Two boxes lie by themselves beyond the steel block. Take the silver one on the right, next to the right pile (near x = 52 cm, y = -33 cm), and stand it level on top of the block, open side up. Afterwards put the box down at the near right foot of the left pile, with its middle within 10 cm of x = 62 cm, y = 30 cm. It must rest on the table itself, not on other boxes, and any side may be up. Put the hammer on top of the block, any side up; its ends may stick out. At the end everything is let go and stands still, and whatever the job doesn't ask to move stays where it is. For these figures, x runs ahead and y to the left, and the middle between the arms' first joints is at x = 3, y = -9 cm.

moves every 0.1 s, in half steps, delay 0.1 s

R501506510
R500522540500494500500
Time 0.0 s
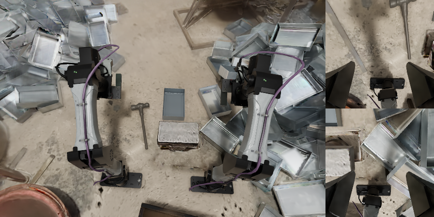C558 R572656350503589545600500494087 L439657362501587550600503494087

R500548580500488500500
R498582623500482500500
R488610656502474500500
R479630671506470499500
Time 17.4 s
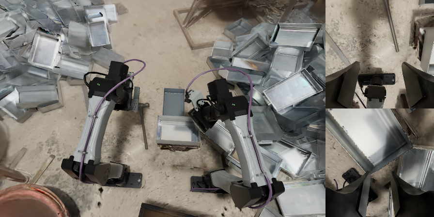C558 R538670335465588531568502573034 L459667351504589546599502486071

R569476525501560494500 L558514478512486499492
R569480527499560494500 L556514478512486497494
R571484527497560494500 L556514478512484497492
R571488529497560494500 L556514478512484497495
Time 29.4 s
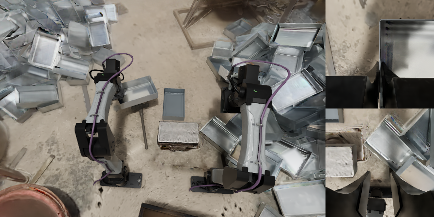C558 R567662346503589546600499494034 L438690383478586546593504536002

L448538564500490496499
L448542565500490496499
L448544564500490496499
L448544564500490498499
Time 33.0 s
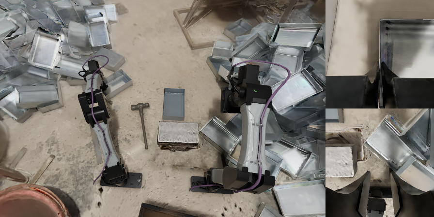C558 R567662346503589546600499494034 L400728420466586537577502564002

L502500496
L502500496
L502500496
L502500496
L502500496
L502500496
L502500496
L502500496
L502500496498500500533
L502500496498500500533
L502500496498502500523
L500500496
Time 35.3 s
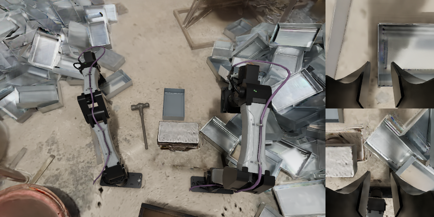C558 R567662346503589546600499494034 L399713421466586539577502564034

L581470444492520497505
L593472446496522496505
L592474455500524496505
L585476465504522496500
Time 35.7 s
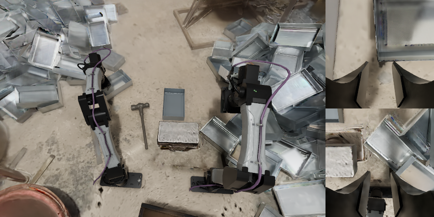C558 R567662346503589546600499494034 L410712411470590533581506558039

L582480472508522495500
L584482474510522495500
L586482473510522495505
L586480475510522495505
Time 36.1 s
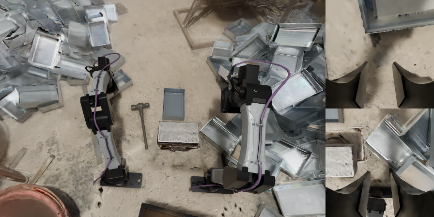C558 R567662346503589546600499494034 L422712402475592531586507550041

L586480475510522495505
L584484472510522495500
L585486469508522495500
L585488467507522493500
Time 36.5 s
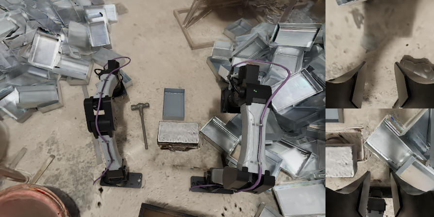C558 R567662346503589546600499494034 L434712396479592532591507541046

L585488467507522493505
L585490465505520493505
L585490465505520493505
L581492466505518491500
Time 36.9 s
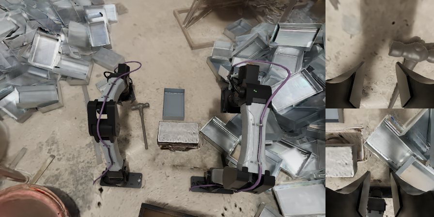C558 R567662346503589546600499494034 L446713390483593532595507530051

L560492474505512491500
L552490479505508491500
L546490481505506493500
L546492477505506493500
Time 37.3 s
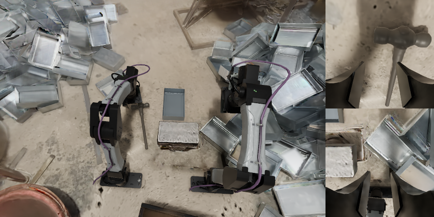C558 R567662346503589546600499494034 L455713386487594532597506522052

L544492477505506493500
L534492480505504493500
L529492485505504493500
L527492487505504493500
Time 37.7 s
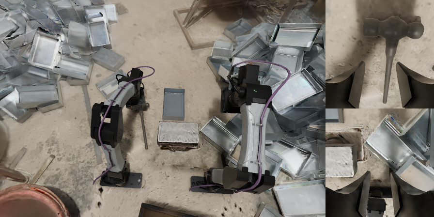C558 R567662346503589546600499494034 L460713383489594532598506519052

L529492487505504493500
L531492485505504493500
L531492485505504493500
L523490488505502493500
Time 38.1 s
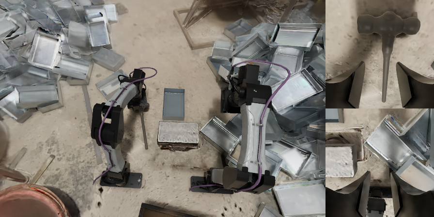C558 R567662346503589546600499494034 L463714382489594531598506516052

L517490490505500493500
L513490493505500493500
L513490493505500493500
L513490493505500493500
L513490493505500493500
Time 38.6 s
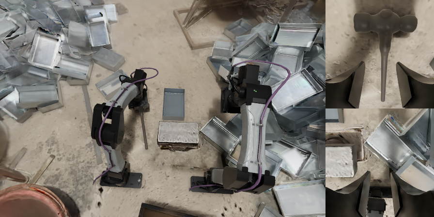C558 R567662346503589546600499494034 L464713381490594531599506516052

L512490495506500495500
L510494501504500496500
L506500501
L502504502
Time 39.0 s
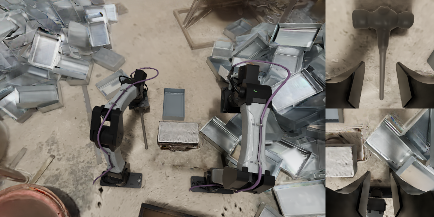C558 R567662346503589546600499494034 L465712380491594533599503516052

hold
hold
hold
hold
